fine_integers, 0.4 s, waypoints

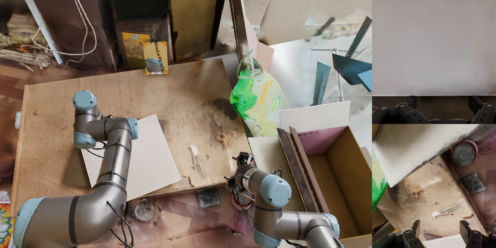R 509 -162 183, 60 16 -78, -72 53 -45, 69. L 836 318 30, 18 4 -98, -22 98 0, 87. Camera 69 74 1231, 52 -9 -85, -17 -99 0
50858,-16248,18321,-12568,21441,-2328,6862,83554,31787,3015,-3264,29364,253,8743

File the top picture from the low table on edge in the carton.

46265,-207,13070,-15570,16208,-5199,6821,75852,31524,3948,-4916,29220,414,8744
